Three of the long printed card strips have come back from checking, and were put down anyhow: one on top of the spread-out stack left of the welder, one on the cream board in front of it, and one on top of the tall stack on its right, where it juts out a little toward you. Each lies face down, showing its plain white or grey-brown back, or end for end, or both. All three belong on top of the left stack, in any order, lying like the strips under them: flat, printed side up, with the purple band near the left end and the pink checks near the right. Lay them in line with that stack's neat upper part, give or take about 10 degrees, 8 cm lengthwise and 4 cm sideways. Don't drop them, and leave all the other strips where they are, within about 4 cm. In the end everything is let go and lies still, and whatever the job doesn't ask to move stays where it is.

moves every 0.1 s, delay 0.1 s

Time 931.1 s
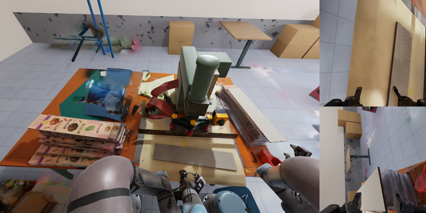C548 R681673331533538586486593465057 L534718309497575567496433574047

L494501522499503500500
L493501523
L493501524499503501500
L493501524499503501500
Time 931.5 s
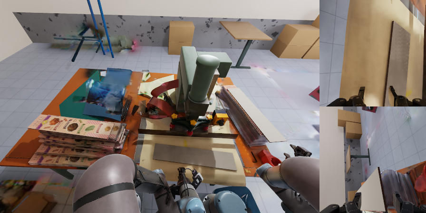C548 R681673331533538586486593465057 L533718313498575566498434575043

L495501519
L495501519499502500486
L495501519499502500486
L494501521499502500486
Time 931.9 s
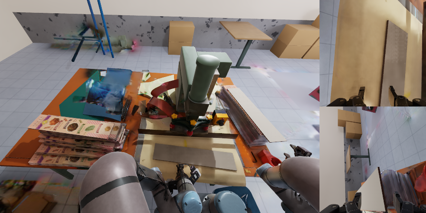C548 R681673331533538586486593465057 L531719318499575566500434575043

L494501522499503500490
L493502523
L493502523499503500500
L493502524
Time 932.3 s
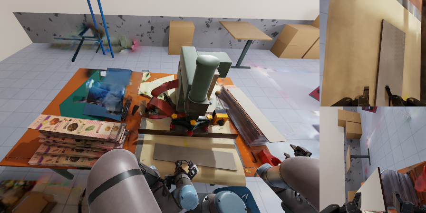C548 R681673331533538586486593465057 L530719324500576565501435576029

L493501524499503500500
L495501519
L495501519499502500486
L495501519499502500486
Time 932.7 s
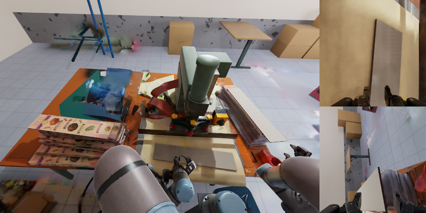C548 R681673331533538586486593465057 L528719329502576565503435576029

L494501521499502500486
L494501522499503500490
L494501523499503500500
L494501523499503500500
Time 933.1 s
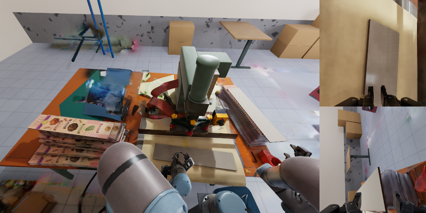C548 R681673331533538586486593465057 L526719334503577564504436577016

L493501524499503500500
L493501524
L495501519
L495501519500502500486
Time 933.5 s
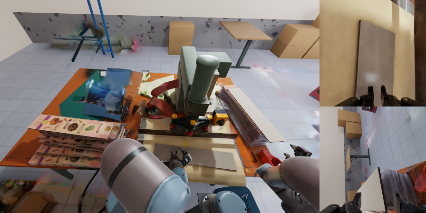C548 R681673331533538586486593465057 L525720339504577563506436577016

L495501519500502500486
L495501521500503500486
L495502523
L495502524499503500500
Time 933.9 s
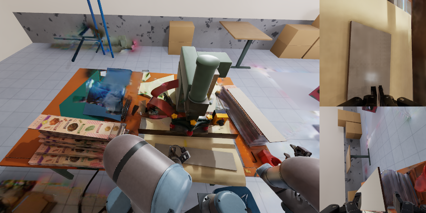C548 R681673331533538586486593465057 L523720344505577563508437577004

L495502524
L495501525
L495501524499502500500
L497502524500502500499
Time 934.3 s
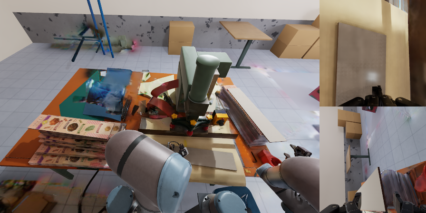C548 R681673331533538586486593465057 L522721349506578563509437577002

L498503524501502499499
L500504524
L501504524502501499499
L501504523
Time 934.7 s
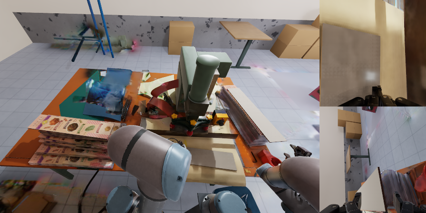C548 R681673331533538586486593465057 L521721355507578563510437577002

L501504521502501500499
L501504519
L501503515
L501503514502501500499
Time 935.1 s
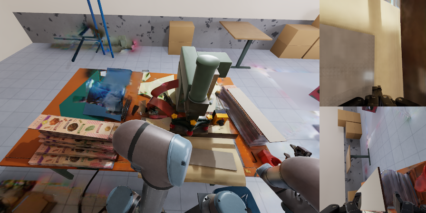C548 R681673331533538586486593465057 L521722360508577564510436576002

L502503512
L502503512
L502503511502500499499
L502503511
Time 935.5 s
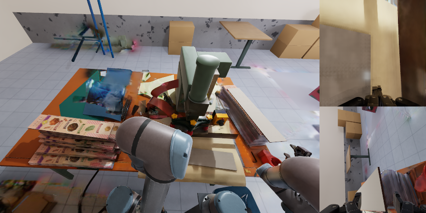C548 R681673331533538586486593465057 L521723363508576565511435575002

L502503510
L502502509
L502502509
L502502508501500500499
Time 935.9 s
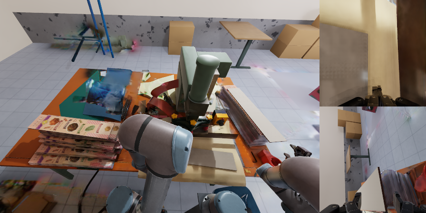C548 R681673331533538586486593465057 L521724365508575566510434574002

L502502507
L501501506
L501502505
L501502504
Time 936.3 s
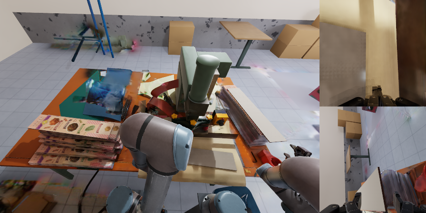C548 R681673331533538586486593465057 L522724366508575566510434574002

L500503504501500500499
L500503504
L500503503
L500503503
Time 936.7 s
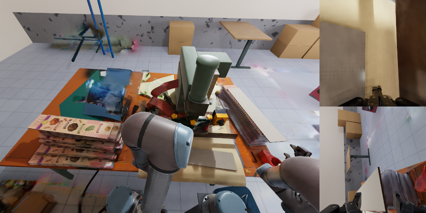C548 R681673331533538586486593465057 L522725367508574566510433574002

L500503502
L500503502
L500503501
L500503501
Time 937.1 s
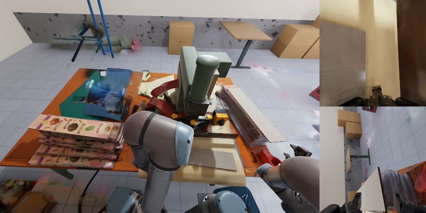C548 R681673331533538586486593465057 L522726368508574567510433573002

L500503501
L500503501
L500502501
hold
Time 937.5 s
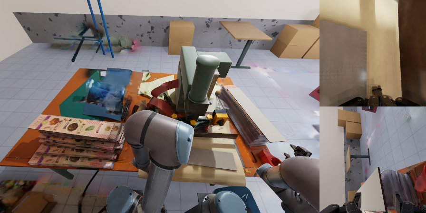C548 R681673331533538586486593465057 L522727368508574567510433573002

hold
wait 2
L501501500499500500499
L500503499497500500499
L500504497495500500499
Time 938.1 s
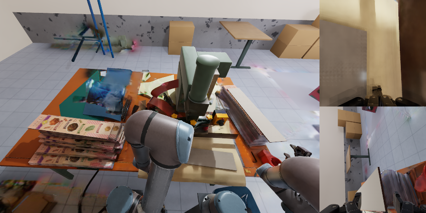C548 R681673331533538586486593465057 L522727368508574566511433574002

L500503495493500500499
L499502492490500501499
L499501489488499501499
L498501487487499502499
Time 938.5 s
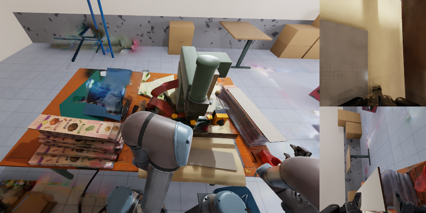C548 R681673331533538586486593465057 L522728367508578562511437577002

L498501486487499502499
L497501486487499502499
L498501488490499501499
L498501489493499501499
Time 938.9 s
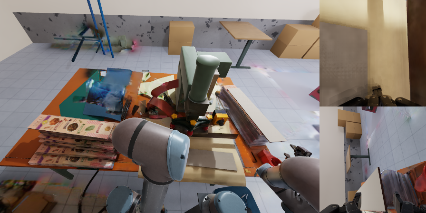C548 R681673331533538586486593465057 L521728364507584554511446583002

L498501490495499501499
L498501491497499501499
L499501491
L499501491498499500499
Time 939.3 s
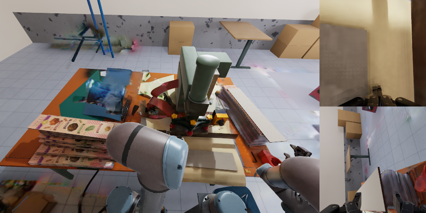C548 R681673331533538586486593465057 L521728362506586550510450586002

L499501491
L498500492
L498500492498499500499
L499500493
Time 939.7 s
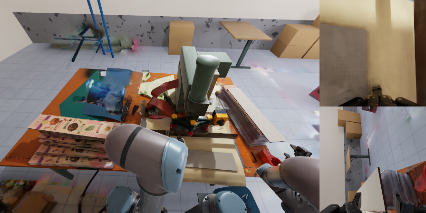C548 R681673331533538586486593465057 L521728361506587549509450586002

L499500493
L499500494
L499500494
L499500494499499501499
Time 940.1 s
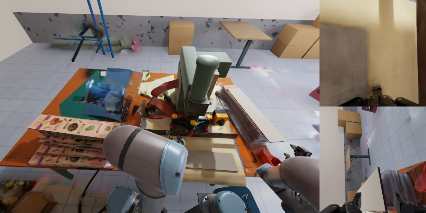C548 R681673331533538586486593465057 L521728359505587548509451587002

L499500494
L499500494
L499500495
L499500495499499500499
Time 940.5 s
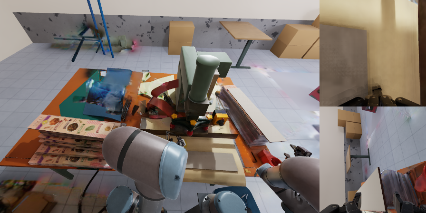C548 R681673331533538586486593465057 L520728358505588548509452587002

L499500495
L499500496
L499500497
L500500498
